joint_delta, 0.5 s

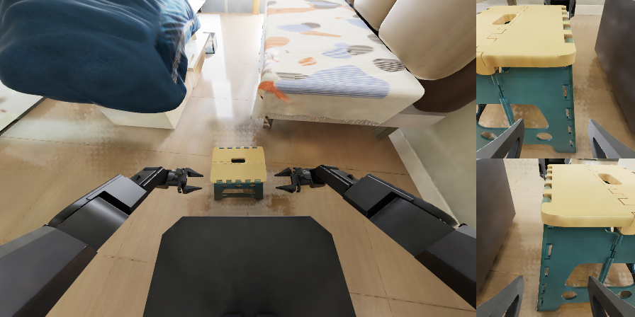R joints -25 27 47 -45 26 52 -60, 460 -153 186, 2 96 -28, 100 -1 1, 57. L joints 26 -28 -41 37 -41 -52 74, 462 209 180, 2 -96 -28, -100 -2 0, 58. Torso joints 300. Base. Camera 218 24 809, 51 1 -86, 0 -100 -1

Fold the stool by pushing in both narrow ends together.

R490482515524511491478501 L505502489492495502509502 B500500500
